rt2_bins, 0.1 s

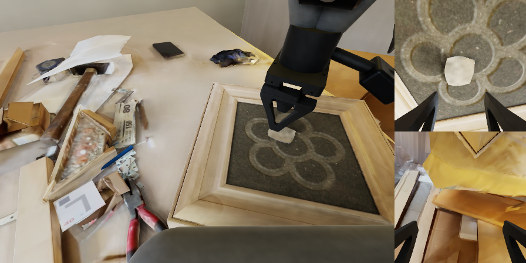R 409 -355 139, 0 0 -100, 82 57 0, 90. L 302 -76 91, -2 1 -100, -87 50 2, 50. Base. Camera 65 60 303, 69 0 -72, -1 -100 0

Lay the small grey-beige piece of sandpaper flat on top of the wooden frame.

0 128 128 128 128 128 128 1 134 137 139 128 128 128 111 128 128 128
